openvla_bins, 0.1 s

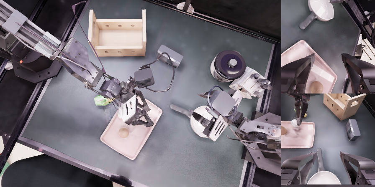R 176 31 575, -57 -31 76, 56 -82 8, 54. L 26 71 580, 66 51 55, 14 63 -76, 54. Camera 708, 1 -22 -98

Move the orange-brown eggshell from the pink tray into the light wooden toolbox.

128 128 128 128 128 128 255 120 133 129 131 115 129 255
